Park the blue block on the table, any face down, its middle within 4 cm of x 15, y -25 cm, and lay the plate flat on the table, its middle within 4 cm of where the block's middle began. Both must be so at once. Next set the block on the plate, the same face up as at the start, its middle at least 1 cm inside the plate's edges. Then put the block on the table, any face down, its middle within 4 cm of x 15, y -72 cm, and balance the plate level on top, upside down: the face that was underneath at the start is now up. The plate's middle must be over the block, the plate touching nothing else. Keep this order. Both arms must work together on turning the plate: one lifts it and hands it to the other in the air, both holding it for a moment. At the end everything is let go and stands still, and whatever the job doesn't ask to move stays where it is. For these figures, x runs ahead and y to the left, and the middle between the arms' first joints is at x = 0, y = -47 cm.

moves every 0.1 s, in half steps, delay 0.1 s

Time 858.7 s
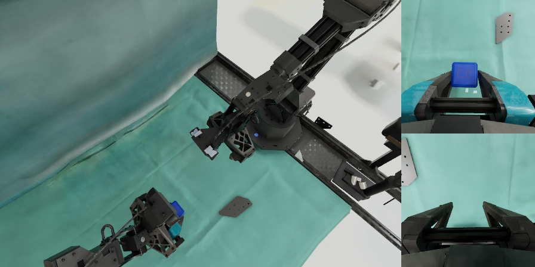C562 R520651318487599490441500581056 L490654276551572547567502425041

L578482507502506496490
L585482510502506496490
L599480510504508495490
L578480503504508495490
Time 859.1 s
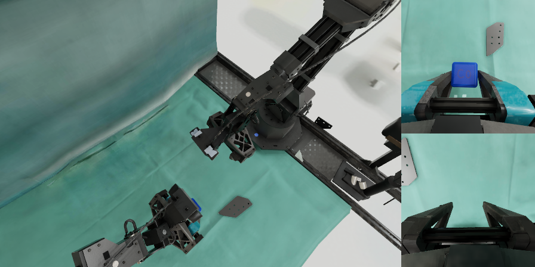C562 R520651318487599490441500581056 L501655277552573546565502424041

L579478504502506496490
L585476510502506496490
L596476510502506496490
L578476503504506495490
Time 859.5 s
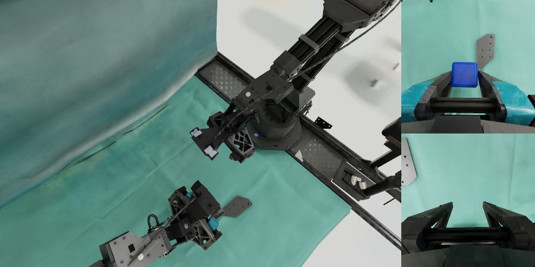C562 R520651318487599490441500581056 L511655279552573544563502422041

L579478501503506493490
L587482506503508493490
L590484507501508494490
L568478499501506494490
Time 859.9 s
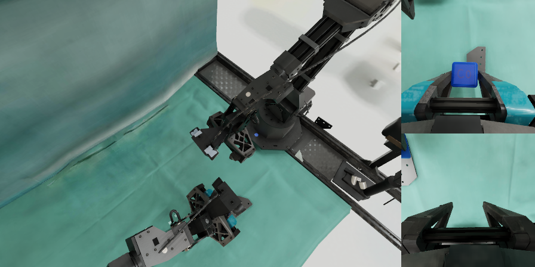C562 R520651318487599490441500581056 L524657281554573542560501420041

L546486497503504493490
L534498497504502495490
L527496497504502495490
L524492497505502492490
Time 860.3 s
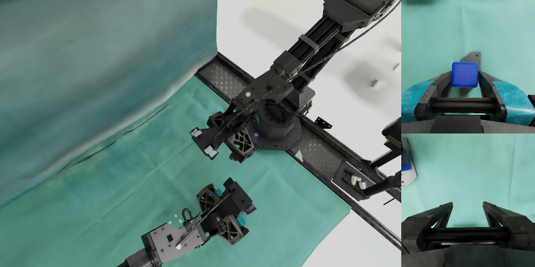C562 R520651318487599490441500581056 L527662281553574541560501420041

L524486497505504492490
L521490496505504492490
L518492495504502495490
L518484495506502494490
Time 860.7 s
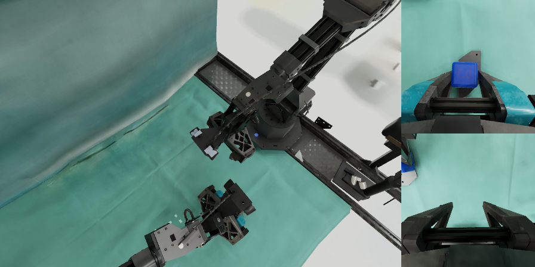C562 R520651318487599490441500581056 L528665281554574541560501420041

L518484495504502495490
L517488494504504495490
L516490495
L516494492
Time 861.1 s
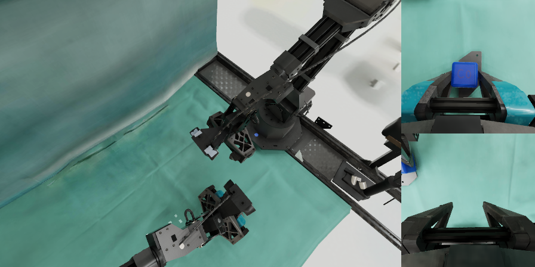C562 R520651318487599490441500581056 L529665281554573542560501420041

L513496491
L512498492
L511498491
L511496491
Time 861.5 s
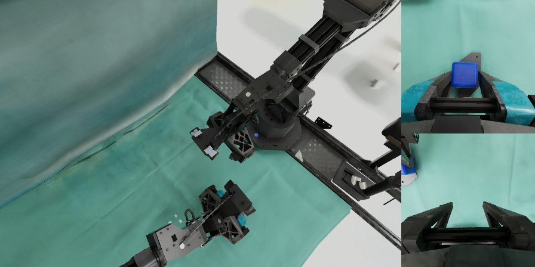C562 R520651318487599490441500581056 L529665282555572542560501420041

L509496492
L509498492
L509498492
L509498492
L509498492
L509498492
L509496492
L509496492
L509496492
L509496492
L509496492
L509496492499502498516
L509496492499502498516
L509494492502502499512
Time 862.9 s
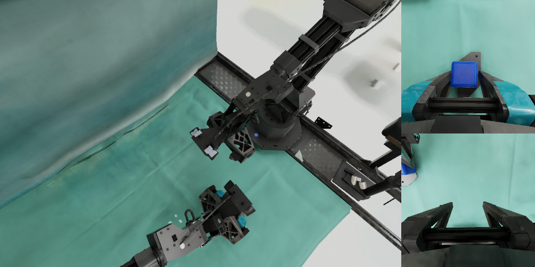C562 R520651318487599490441500581056 L529668281555573541560501420054

L511480495
L511478498
L507480503
L504480507
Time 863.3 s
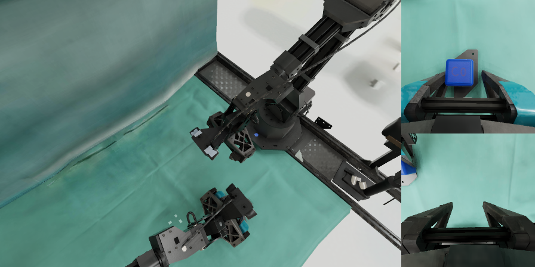C562 R520651318487599490441500581056 L530668280555573541559502419055

L502452503
L501422502
L498402501501498497500
L474418488497498502500
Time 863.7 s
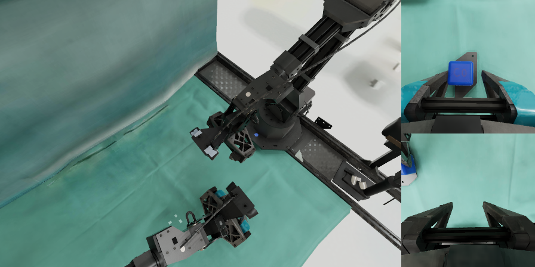C562 R520651318487599490441500581056 L530660280555573541559501419055

L450448470494500509500
L435470461493500512500
R505500475500496500500 L427484456491500513500
R511504450500494500500 L423492454490500514500
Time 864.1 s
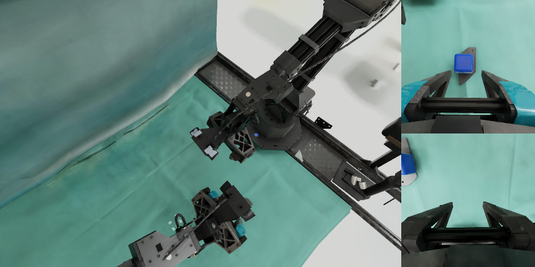C562 R520651317487599491441500581056 L523653275552576539559501419055

R513502428500490500500 L419496452491500515500
R514500422500490500500 L419498452491500515500
R514500422498494501500 L419500452491500515500
R513500423499494503500 L419500452490502514500
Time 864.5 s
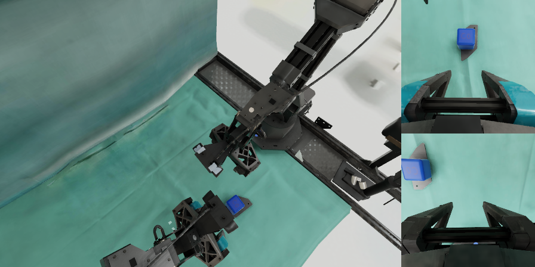C562 R523652305489599491439500579056 L509651266546582534559501420055

R511500421 L418504450489502516500
R513500423499498503500 L420504454489500516500
R512498430 L425506458491498515500
R508498445 L442508468493500512500
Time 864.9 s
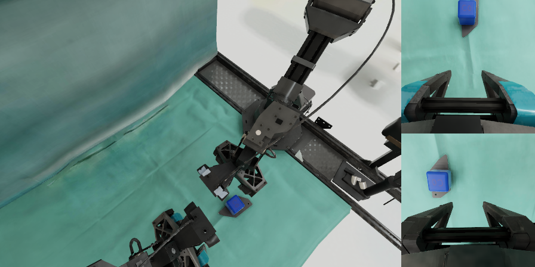C562 R525653293488599491439499579056 L497649258540587530559501419055

R506496454497500502500 L464510480495500508500
R506498458 L479514490496500505500
R505496459497502502500 L487514494496500505500
R506496465 L489514498
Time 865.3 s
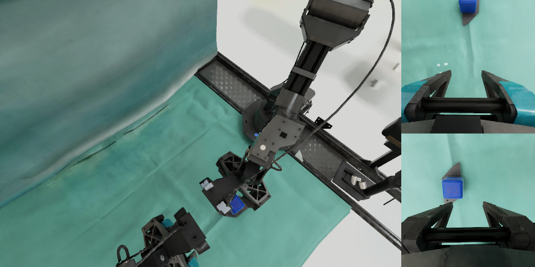C562 R526654287488599491440500580056 L494649256539588528559500419055

R505494471 L490512499
R503494472499500503500 L490512499
R504494476 L493510500
R504494476 L493510500
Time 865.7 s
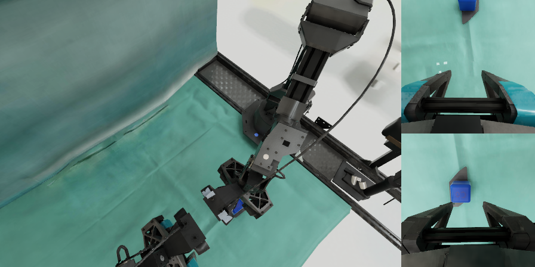C562 R527654283488599492441500581056 L493649256538588528559500419055

R505494478497500502500 L494508502
R503492482 L497508502
R503494486 L498506501
R501492490 L498504501
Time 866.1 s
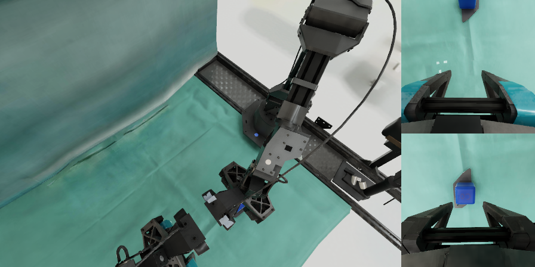C562 R527654281487599491441500581056 L493650255537589527559500419055

R501492490 L498504501
R499492491 L498504501
R500494493
R501496494
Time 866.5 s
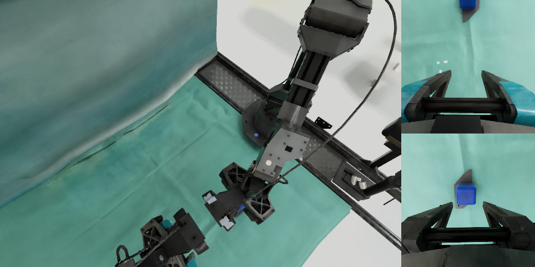C562 R527654280487599491441500581056 L492650256537589527559500419055

R500496496
R501496497
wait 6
R500518500
R500534500501502502500
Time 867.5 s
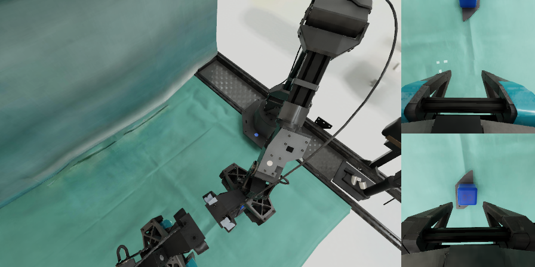C562 R527654279486599490441500581056 L492650256537589527559500419055

R500546500
R504542510
R505538511505500497500
R505538511505502497500
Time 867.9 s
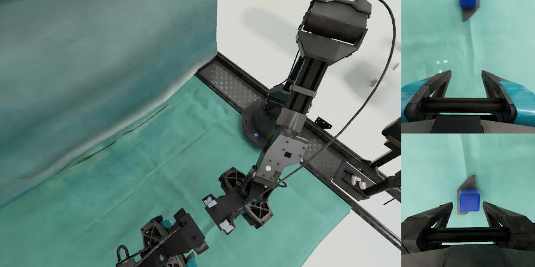C562 R526658278485598489442500581056 L492650256537589527559500419055

R503536512505502497500
R503534512505502497500
R503532512
R504534514505502497500
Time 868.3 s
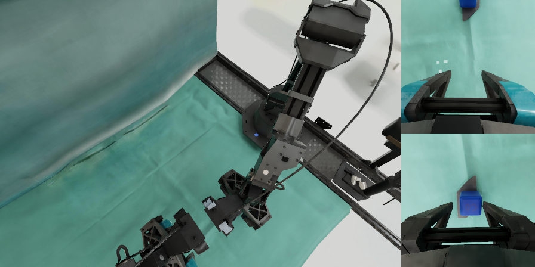C562 R526661277485598489442501582056 L492650256537589527559500419055

R502534515
R502528515
R504522517
R505518516
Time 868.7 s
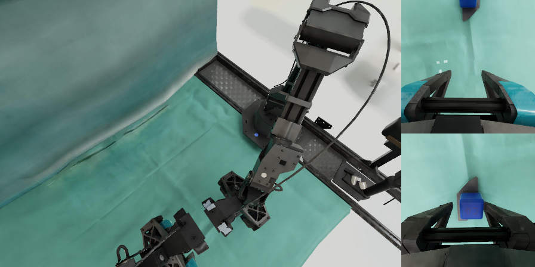C562 R527664277486598489442501582056 L492650256537589527559500419055

R504516517
R502514515
R502514515
R503512512
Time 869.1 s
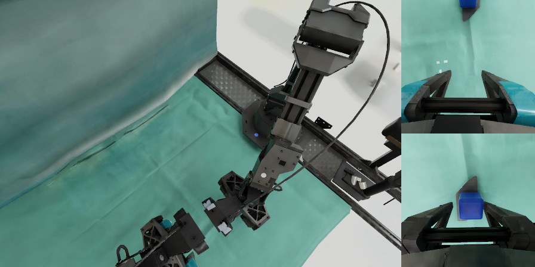C562 R527665278486598489442501582056 L492650256537589527559500419055

R501508509
R499504506
hold
hold
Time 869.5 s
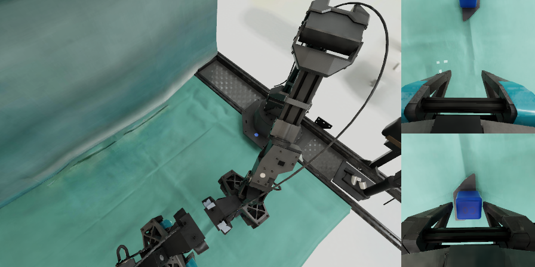C562 R527666279486599491443500582056 L492650256537589527559500419055

hold
hold
R502500499500500500473
R502500499500500500473
R502500499500500500483
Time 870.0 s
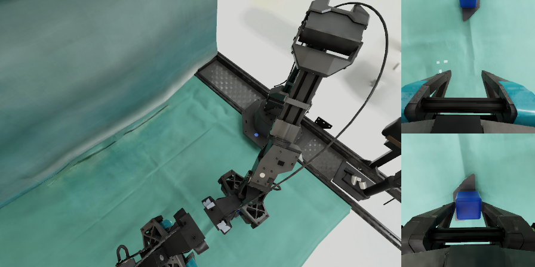C562 R527666279486599491443500582040 L492650256537589527559500419055

R502500499500500500489
R502500499500500500489
R500500500500500500489
R494458513
R488416526502498499490
R474420545500498500490
